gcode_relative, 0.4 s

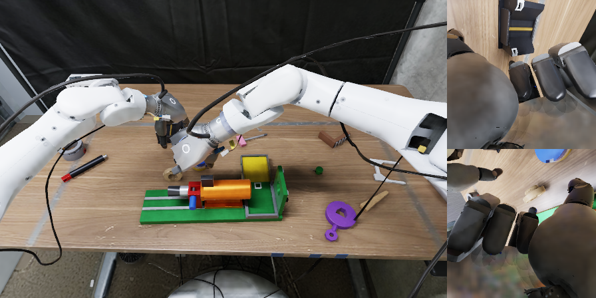R 497 104 97, 54 9 -83, 15 -99 0, 63, tips -65 -130 229, -62 -205 229, -27 -140 130, -8 -146 122, 9 -152 116. L 631 195 75, 16 37 -92, 89 -45 -3, 78, tips -71 128 219, -73 222 218, -28 152 127, -8 158 118, 9 162 111. Camera 64 4 642, 67 3 -74, 2 -100 -2

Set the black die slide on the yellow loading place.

T1 G91 G1 X5.5 Y56.5 Z-30.0 A0.0 B0.0 C0.0 S65.6
T2 G91 G1 X56.9 Y2.2 Z6.3 A1.4 B-0.8 C24.3 S80.5
